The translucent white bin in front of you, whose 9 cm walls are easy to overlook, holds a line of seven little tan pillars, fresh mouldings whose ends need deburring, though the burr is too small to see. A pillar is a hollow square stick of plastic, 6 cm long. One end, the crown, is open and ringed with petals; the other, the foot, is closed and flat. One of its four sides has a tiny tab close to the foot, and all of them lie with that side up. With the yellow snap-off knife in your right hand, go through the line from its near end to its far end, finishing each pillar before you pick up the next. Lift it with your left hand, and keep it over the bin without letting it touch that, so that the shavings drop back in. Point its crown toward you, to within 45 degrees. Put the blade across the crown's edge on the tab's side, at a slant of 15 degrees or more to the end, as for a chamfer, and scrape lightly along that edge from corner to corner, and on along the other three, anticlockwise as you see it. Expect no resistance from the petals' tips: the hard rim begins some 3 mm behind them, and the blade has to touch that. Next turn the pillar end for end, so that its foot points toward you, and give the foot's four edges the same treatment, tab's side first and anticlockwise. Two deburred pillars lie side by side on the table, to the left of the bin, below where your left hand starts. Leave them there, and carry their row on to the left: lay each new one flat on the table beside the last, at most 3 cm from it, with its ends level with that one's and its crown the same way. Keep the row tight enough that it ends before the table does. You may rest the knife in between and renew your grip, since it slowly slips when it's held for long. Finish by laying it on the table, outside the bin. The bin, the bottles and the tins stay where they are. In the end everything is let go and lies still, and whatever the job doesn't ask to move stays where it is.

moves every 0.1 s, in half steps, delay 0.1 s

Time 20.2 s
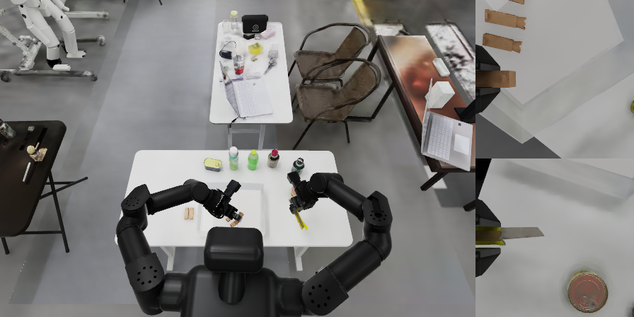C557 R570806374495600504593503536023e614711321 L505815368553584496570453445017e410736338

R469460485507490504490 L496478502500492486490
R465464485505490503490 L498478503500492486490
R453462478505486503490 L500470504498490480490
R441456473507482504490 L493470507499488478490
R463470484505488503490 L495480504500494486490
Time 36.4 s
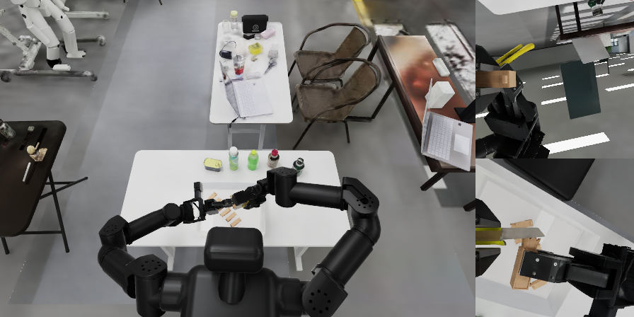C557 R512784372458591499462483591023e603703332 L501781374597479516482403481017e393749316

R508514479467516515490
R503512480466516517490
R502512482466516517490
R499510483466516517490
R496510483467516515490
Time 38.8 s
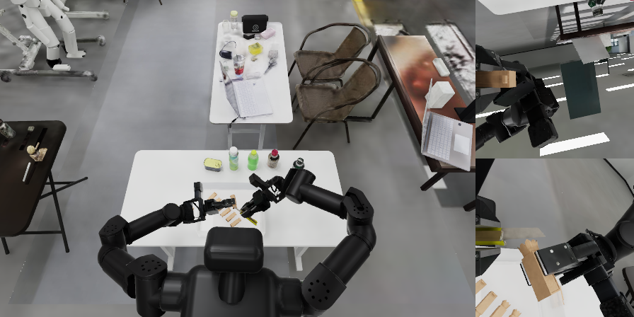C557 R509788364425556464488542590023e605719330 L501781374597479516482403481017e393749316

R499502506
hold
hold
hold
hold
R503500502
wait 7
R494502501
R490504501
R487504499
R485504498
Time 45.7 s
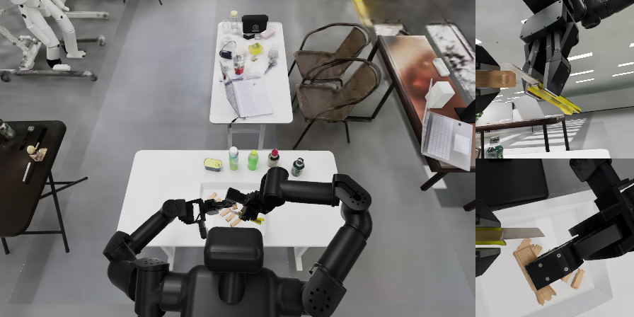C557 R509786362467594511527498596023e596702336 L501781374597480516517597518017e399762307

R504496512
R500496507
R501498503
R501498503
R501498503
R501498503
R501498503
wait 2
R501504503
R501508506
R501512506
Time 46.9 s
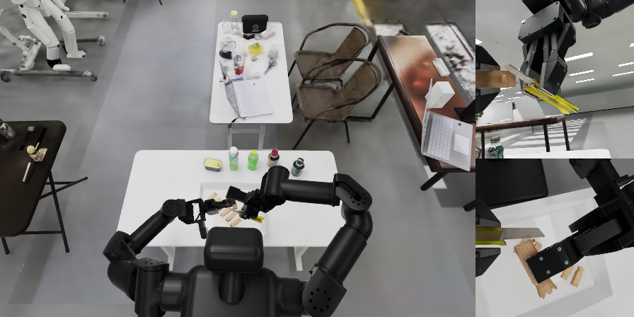C557 R510786363467594511527498596023e597702336 L501781374596480517517597518017e399762308

R504516505
R504516505
R505516503
R505518508503496502490
R504520509507492507490
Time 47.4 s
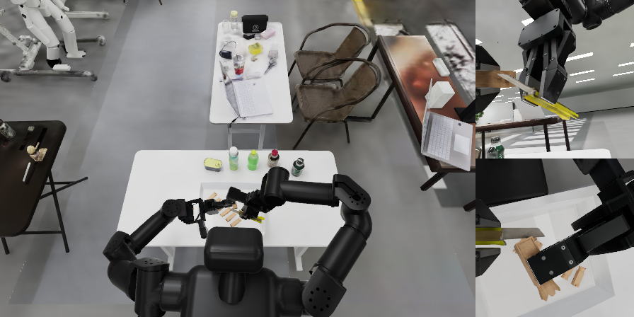C557 R510789364466593512526497597023e598704335 L501781375596480517517597518017e399762308

R502520504513486513490
R503518499519480519490
R502518489518478521490
R501520487516478519490
R501520491516478519490
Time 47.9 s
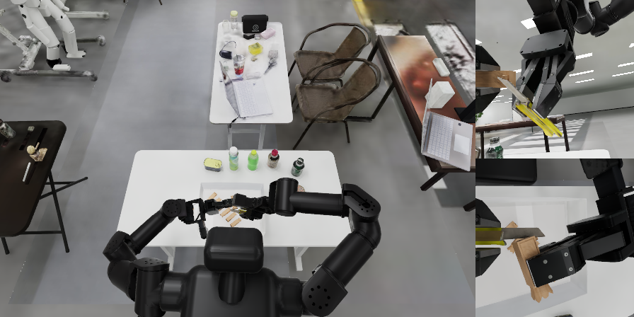C557 R509792367449583521510482598023e607710328 L501780374597479516518597518017e399762308

R503520495516478519490
R504518498516478519490
R504518500518478521490
R504516505518478521490
R504518505516478519490
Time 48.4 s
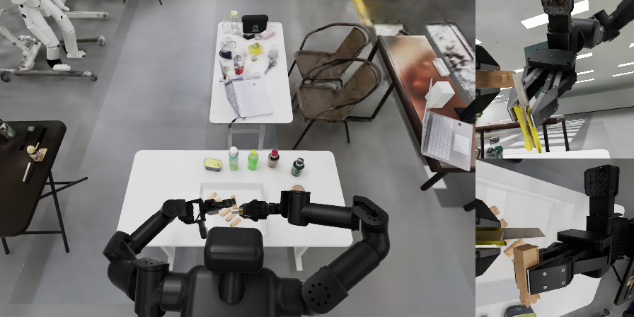C557 R508793368429567522494463593023e614716321 L501780374597479516518597518017e399762308

R499514509516478519490
R498512511517480518490
R500512504508488510490
R496510502505490508490
R491504504508488510490
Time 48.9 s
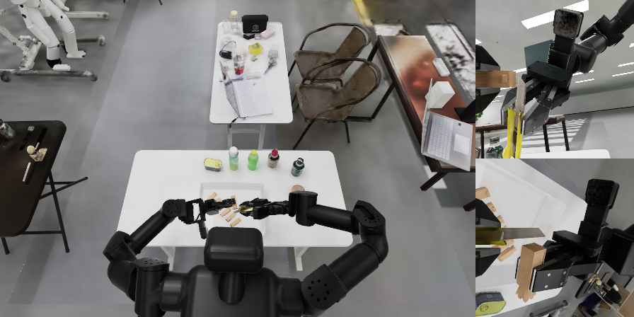C557 R507794371417553519487450585023e614721320 L501781374597479516518597518017e399762308

R492504505507490507490
R493502503
R493500503
R494498501
R493498500
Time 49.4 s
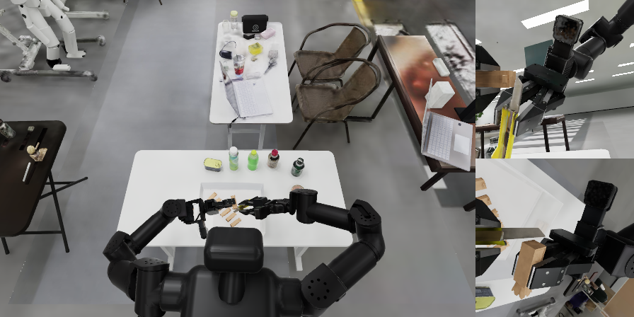C557 R507793373415550518485446583023e613723321 L501781374597479516518597518017e399762308

R493498500
R493500500
R496500500
R497500498
hold
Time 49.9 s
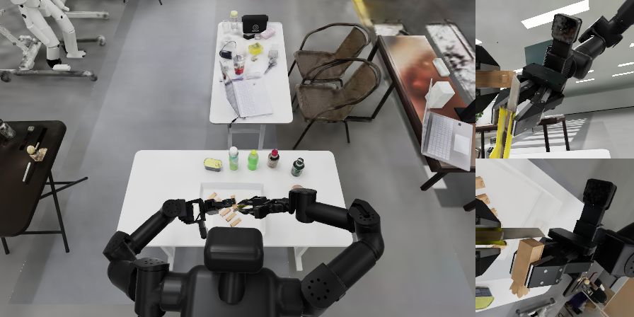C557 R506793373415550517485446583023e612723322 L501781374597480516517597518017e399762308

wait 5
R502498501
R505498503
R511496505
R516498505
R517498506
R517498506
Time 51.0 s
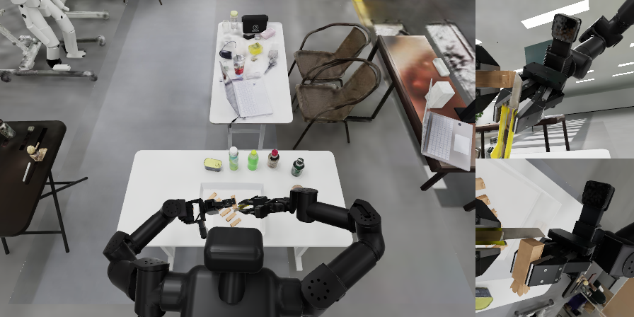C557 R507793373415550516484447583023e613722321 L501781374597479516517597518017e399762308

R519496507499502494490
R522496507498502487490
R519496496499500476490
R519496488498498468490
R514490485498496466490
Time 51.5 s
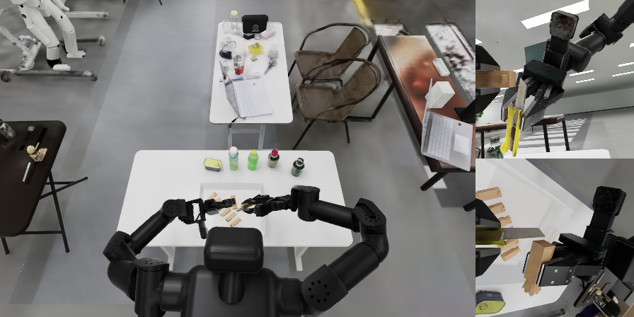C557 R512793373424564515476452584023e614717321 L501781374597480516517597518017e399762308

R514488490498498466490
R509482494498498466490
R506480494499496464490
R502478501499496464490
R498478503499496464490
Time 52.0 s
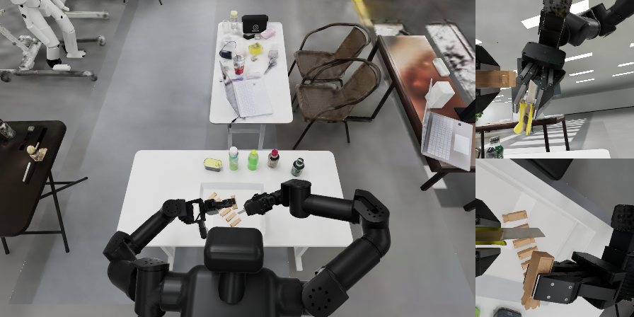C557 R515790371449585511461466585023e610706325 L501781374597480516517597518017e399762308

R495480508500496469490
R491482511500496474490
R493492512500498486490
R491496511
R497502508
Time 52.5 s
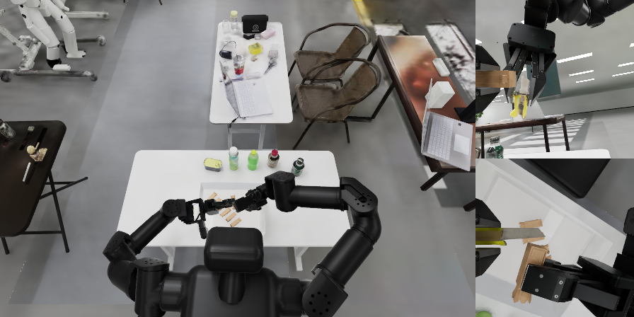C557 R514787373465593510454474585023e602699332 L501781374597480516517597518017e399762308

R497502505
R498504503
R499504502
hold
hold
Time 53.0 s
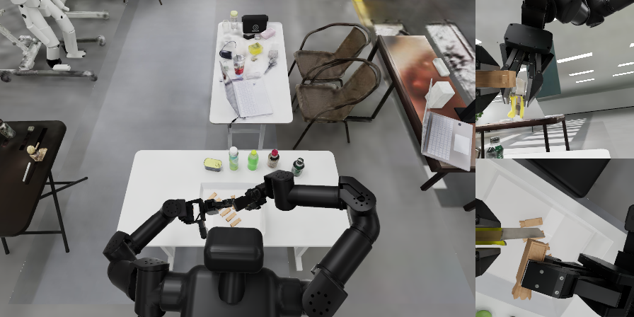C557 R513787374465593509454474585023e601699333 L501781374597480516517597518017e399762308

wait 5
R499496502
R499492502
R498488499
R498484499
R498482499
R498482499
R498484499495502504490
R498488496489506507490
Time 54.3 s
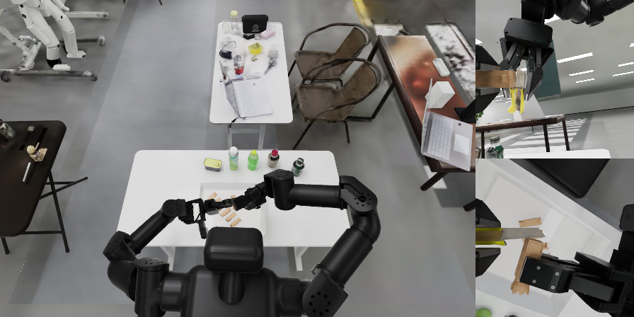C557 R512784373464593508454475585023e602699332 L501781374597480516517597518017e399762308

R505498489479512511490
R507506481472514515490
R510514476467516515490
R508514476465516514490
R502512478466516517490
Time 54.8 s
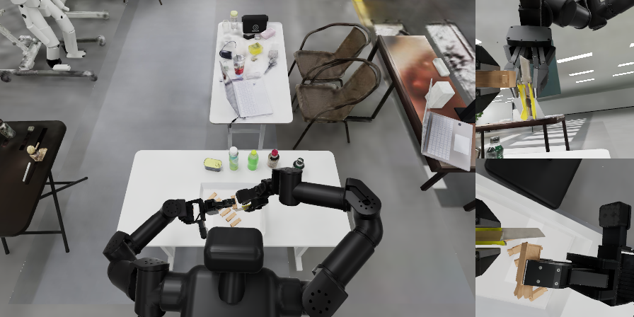C557 R513785368453588490467493594023e605703330 L501781374597480516517597518017e399762308

R500512481466516517490
R500514481466516517490
R497512482467516515490
R496510483465516514490
R493508484466516517490
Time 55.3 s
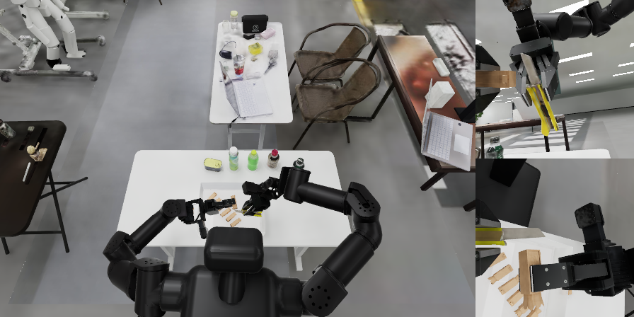C557 R512787364439575474480517596023e606710329 L501781374597480516517597518017e399762308

R492508486466516517490
R494510487464516516490
R494508494471512513490
R496508495476510511490
R496504500487506506490
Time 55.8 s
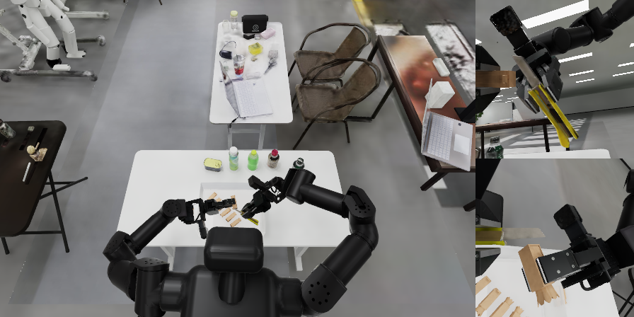C557 R510788362426558465488540591023e606716329 L501781374597480516517597518017e399762308

R499504502
R498500503
R500500504
hold
R502500501
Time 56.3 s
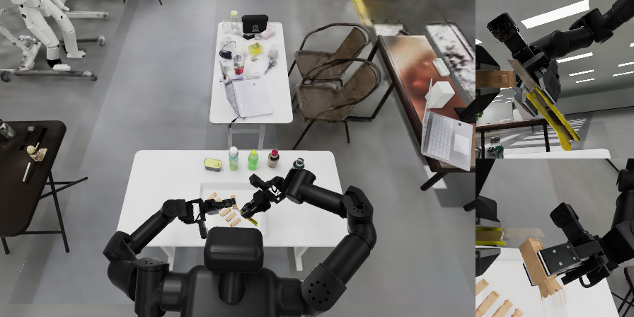C557 R510789363426557464489542590023e605718330 L501781374597480516517597518017e399762308

hold
hold
hold
hold
R502498501
R503498502
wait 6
R494502501
R490502501
R487504499
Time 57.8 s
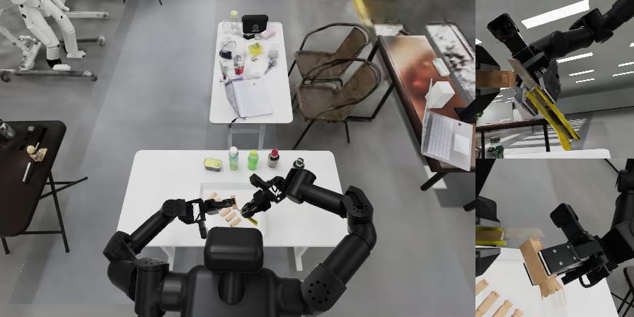C557 R510789363426556464489542590023e605718330 L501781374597480517517597518017e399762308

R485504498
R483504497
R483504497
R483504497
R483504497
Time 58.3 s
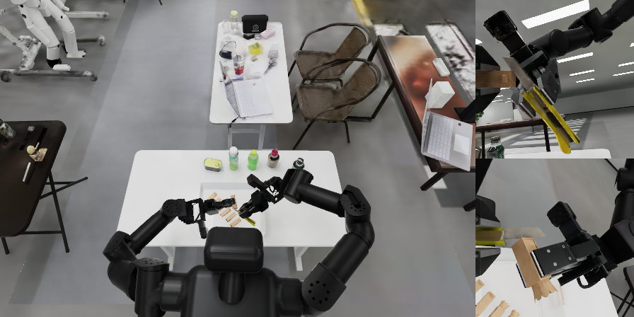C557 R507789363426556464489542590023e604718331 L501781374596480517517597518017e398762307

R487502487
R490498478
R498492466 L488502500498500511490
R502488459 L475508506495500523490
R514492462504500498490 L458512511496500533490
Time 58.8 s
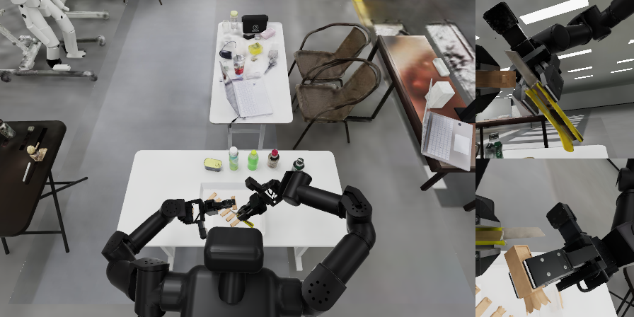C557 R506788358425557465490541590023e606717329 L499782374598487516510598516017e396759307

R524498465504502493490 L448516515496500537490
R531498472506504490490 L438524516496498537490
R531496477508504486490 L435528518495498535490
R521494482505502492490 L452520513497500524490
R517494487504502493490 L452522517499498521490
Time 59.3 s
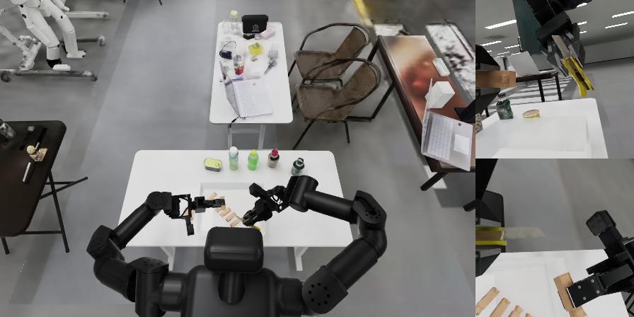C557 R512787354429565472496536593023e612713323 L486787376597517515481598512017e388750308

R522498488506504490490 L441534515497498524490
R522498488506502490490 L432538519495498527490
R521496489506502490490 L433538520496498528490
R522496490506504490490 L433538520496498528490
R520496491505504492490 L435538518497498527490
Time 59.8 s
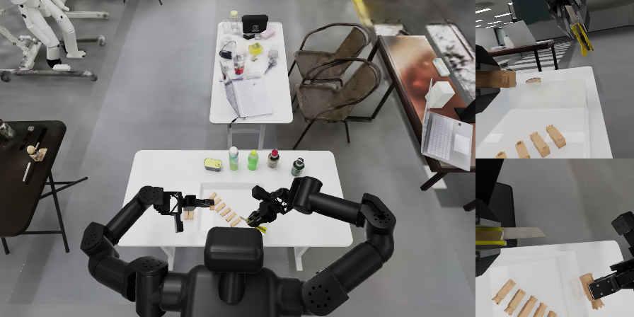C557 R519787353434573480504530595023e616710319 L472797378591539514460591508017e386744310

R520496491505502492490 L435538518497498527490
R518496490506502490490 L435540518495498527490
R517496492506504490490 L436538519496498526490
R517496492506504490490 L436540519497498527490
R518496494506504490490 L438542516496498528490
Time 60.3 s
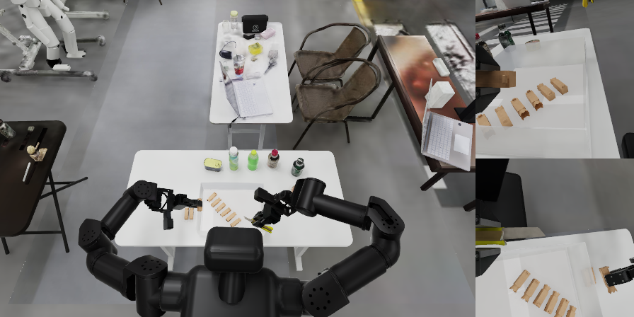C557 R524786353441580488511523597023e618707316 L456808381579560512439579504017e385741313

R515496495505502492490 L443540516496498526490
R518496494506502490490 L444540517495498530490
R521496497508504486490 L440544517495498535490
R512496496505502492490 L461526513498498522490
R512494496508504491490 L465526511497498524490
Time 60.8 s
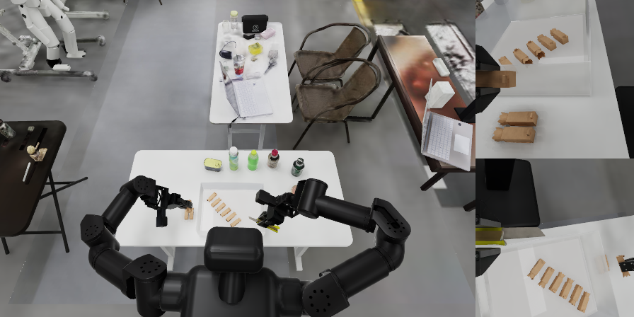C557 R529785353448585495517516597023e620705313 L443818384562578509421562501017e388739317

R519496496508506486490 L458534511495498535490
R518492494508504486490 L459534512493500538490
R517492499511504486490 L465530511494500536490
R515494498511506486490 L470526510496498537490
R511496497510506485490 L473526509495498539490
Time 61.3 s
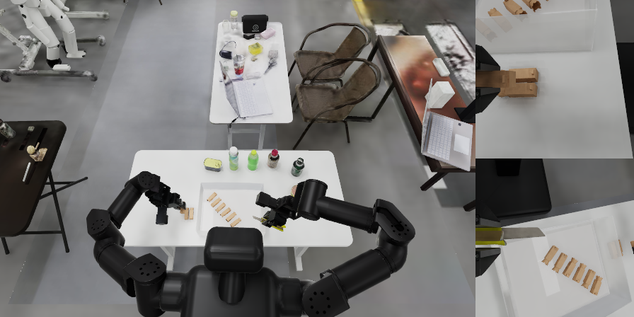C557 R535784354460591507526504597023e620702312 L433827385532595504405532498017e392740322

R509496496508504486490 L480522509493498538490
R505496496506500490490 L483518508494498536490
R501498494503498495490 L490510508499500521490
R497500493 L491510506499500516490
R497502493 L487512506497498520490
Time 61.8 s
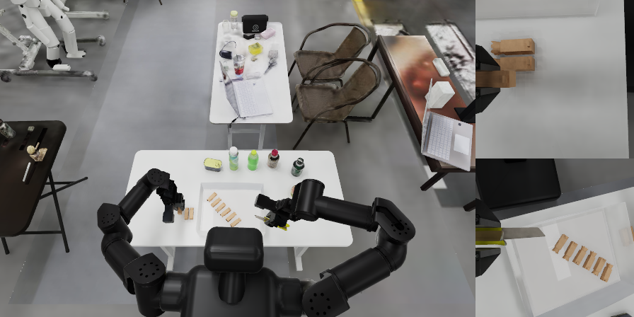C557 R537784354467593512528497596023e620701313 L429831386506600500400506498017e397741327

R496502495 L495510504498498515490
R497502493 L494510506500498507490
R499502494 L491510506
R499502497 L494508506
L495508504
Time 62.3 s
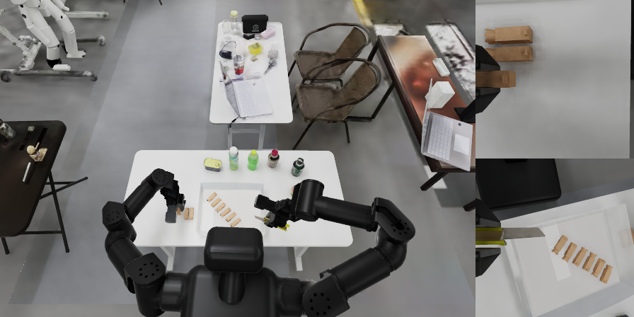C557 R536784354467593512528497596023e619701313 L428834386499600499400499497017e399742329

L495510504
L495506504
L496502502
L498500503
L498500503
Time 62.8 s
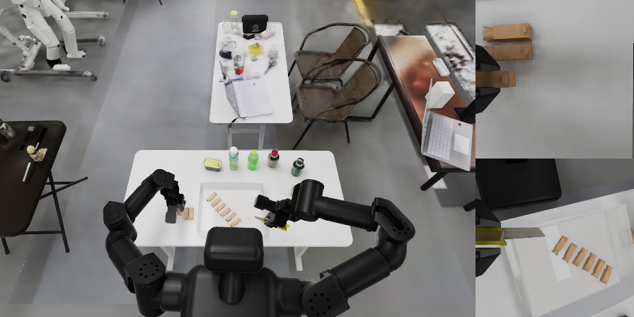C557 R536784354467594512527497596023e619701313 L428835386499600499400499497017e400742329

L496500502
L495500504
L496500502
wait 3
L500512488
L501524475
L500532474
